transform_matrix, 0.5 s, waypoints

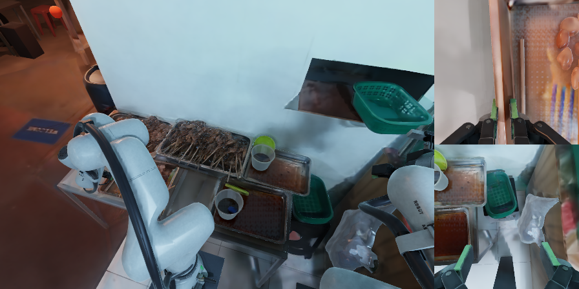R 348 -322 484, 46 0 -89, -2 -100 -1, 91. L 304 850 32, 28 -2 -96, -1 -100 1, 19. Camera -154 82 1055, 63 19 -75, 29 -96 0
right matrix: 0.887 -0.023 0.460 0.348 -0.026 -1.000 0.002 -0.322 0.460 -0.014 -0.888 0.484; gripper: 0.091
left matrix: 0.960 -0.012 0.280 0.304 -0.007 -1.000 -0.017 0.850 0.280 0.014 -0.960 0.032; gripper: 0.019

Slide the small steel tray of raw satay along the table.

left matrix: 0.957 -0.012 0.290 0.306 -0.004 -1.000 -0.028 0.837 0.290 0.026 -0.957 0.033; gripper: 0.039
